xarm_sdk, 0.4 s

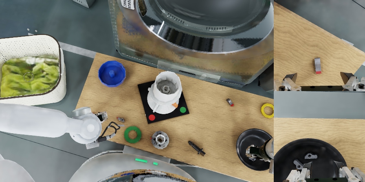R 318 -372 189, 0 0 -100, -3 100 0, 37. L 307 263 173, 30 17 -94, -49 87 0, 80. Camera 105 22 1264, 31 8 -95, 26 -97 0
right.set_servo_cartesian([318.4, -372.2, 189.3, -179.9, -0.2, -178.3])
right.set_gripper_position(328)
left.set_servo_cartesian([307.4, 262.7, 173.1, 180.0, 19.9, -150.5])
left.set_gripper_position(706)

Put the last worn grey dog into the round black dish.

right.set_servo_cartesian([319.0, -316.4, 197.3, -180.1, -0.2, -171.9])
right.set_gripper_position(333)
left.set_servo_cartesian([307.4, 262.6, 173.2, 180.1, 20.0, -150.5])
left.set_gripper_position(714)
